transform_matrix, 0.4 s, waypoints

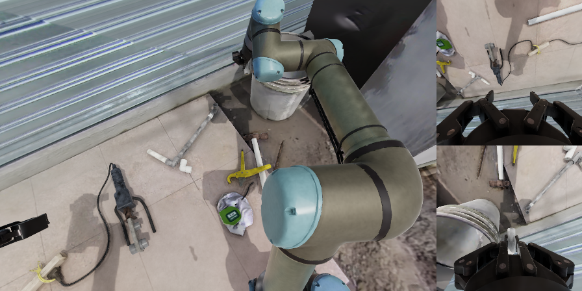R 769 -354 318, 42 -9 -90, 25 97 1, 19. L 370 337 413, 46 1 -89, 0 100 1, 88. Camera 162 -28 899, 46 -16 -87, -33 -95 0
right matrix: -0.875 0.246 0.417 0.769 0.228 0.969 -0.093 -0.354 -0.427 0.014 -0.904 0.318; gripper: 0.019
left matrix: -0.886 -0.002 0.464 0.370 0.001 1.000 0.007 0.337 -0.464 0.007 -0.886 0.413; gripper: 0.088

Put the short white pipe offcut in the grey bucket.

right matrix: -0.829 0.337 0.447 0.787 0.297 0.942 -0.158 -0.467 -0.474 0.002 -0.880 0.348; gripper: 0.000
